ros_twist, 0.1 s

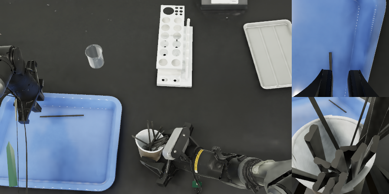R 311 22 44, 37 83 -41, 91 -41 -2, 55. L 424 324 62, 8 1 -100, 100 3 8, 16. Camera 5 -3 862, 48 5 -87, 4 -100 -4

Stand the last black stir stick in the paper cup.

right_twist: {linear: {x: 0.000, y: 0.000, z: 0.000}, angular: {x: 0.00, y: 0.00, z: 0.00}}
right_gripper: {position: 0.054}
left_twist: {linear: {x: 0.003, y: -0.001, z: -0.004}, angular: {x: -0.02, y: -0.04, z: 0.00}}
left_gripper: {position: 0.016}
